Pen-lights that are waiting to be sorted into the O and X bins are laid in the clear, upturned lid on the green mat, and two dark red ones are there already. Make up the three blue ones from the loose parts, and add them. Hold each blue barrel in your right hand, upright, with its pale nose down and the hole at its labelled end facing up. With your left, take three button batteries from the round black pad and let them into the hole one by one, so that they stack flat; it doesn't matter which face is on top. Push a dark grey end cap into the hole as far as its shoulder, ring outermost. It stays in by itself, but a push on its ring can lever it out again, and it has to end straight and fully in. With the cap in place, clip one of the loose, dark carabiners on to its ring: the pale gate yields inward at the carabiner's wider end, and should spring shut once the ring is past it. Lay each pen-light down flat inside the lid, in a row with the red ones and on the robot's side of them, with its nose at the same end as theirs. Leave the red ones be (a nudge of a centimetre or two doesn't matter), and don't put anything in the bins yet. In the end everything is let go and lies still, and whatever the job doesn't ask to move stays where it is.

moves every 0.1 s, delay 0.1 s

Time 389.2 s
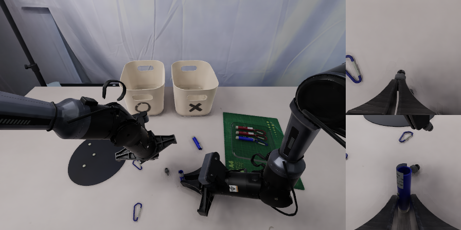C543 R509620308417548530534499594012 L488612320519593530594474521002

R502504498 L501490499486478493498
R502504498 L500492499486478493498
R502504498 L501493499485478493498
R502504498 L501494499485478493498
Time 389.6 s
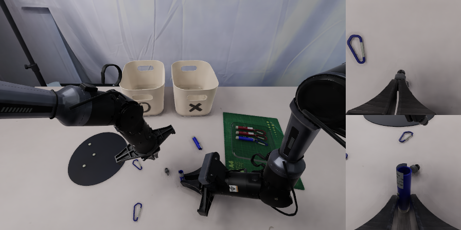C543 R509620308417548530534499594012 L489610318518597519585475547002

R502504498 L502494499484479493498
R502504498 L502493499484479494498
R502504498 L502493499483480494498
R502504498 L503493499483480494498
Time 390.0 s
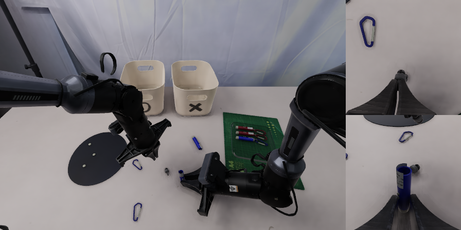C543 R509620308417548530534499594012 L489608317519598506570482569002

R502504498 L503494498483480494498
R502504498 L504494499482480494498
R502504498 L504494499482481494498
R502504498 L504494499482482494498
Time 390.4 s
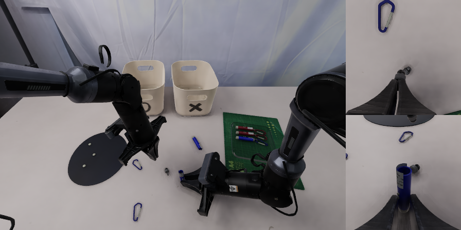C543 R509620308417548530534499594012 L490606315523597490553495584002

R502504498 L505493498482483494498
R502504498 L507492497482484494498
R502504498 L519490492488488495498
R502504498 L529489488495493496498
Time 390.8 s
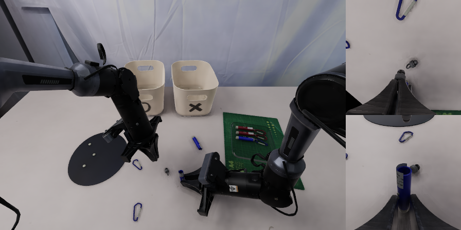C543 R509620308417548530534499594012 L491605313530592476538512592002

R502504498 L527490491499496497498
R502504498 L528491492500498498498
R502504498 L527492496501498497498
R502504498 L525493496501498498498
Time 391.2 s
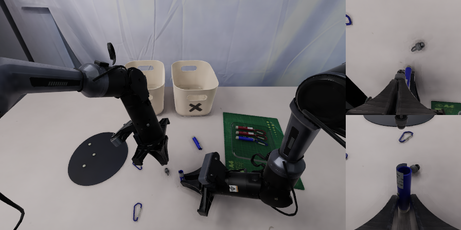C543 R509620308417548530534499594012 L499603309531591473535515592002

R502504498 L522495496501498498498
R502504498 L517496499501498498498
R502504498 L515498501501498498498
R502504498 L513499502501498497498
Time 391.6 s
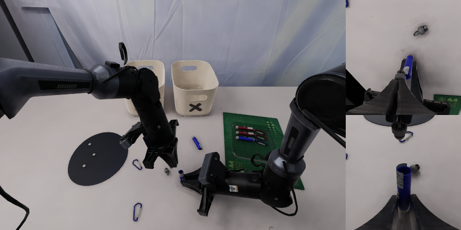C543 R509620308417548530534499594012 L504602307531591473535515592002

R502504498 L513500502501498497498
R502504498 L513500502502498497498
R502504498 L514500503502497497498
R502504498 L515500503502497497498
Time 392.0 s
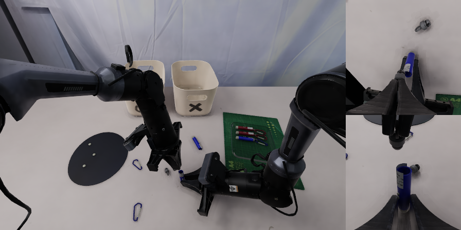C543 R509620308417548530534499594012 L507603306530591472536516592002

R502504498 L512499504502497497498
R502504498 L509498505502497497498
R502504498 L508497506502498497498
R502504498 L507497506502498497498
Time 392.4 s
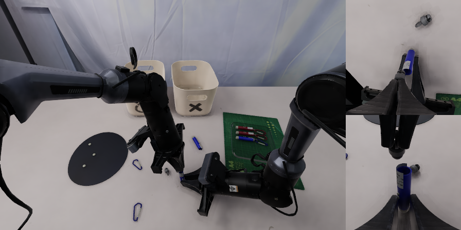C543 R509620308417548530534499594012 L508604305530591473535516592002

R502504498 L507497506502498497498
R502504498 L506497506502498497498
R502504498 L505497505501498497498
R502504498 L503498503
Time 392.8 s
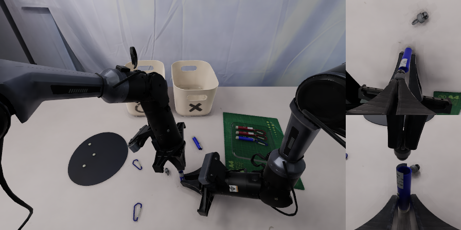C543 R509620308417548530534499594012 L509603306532591474535515593002

R502504498 L501499502
R502504498
R502504498
R502504498
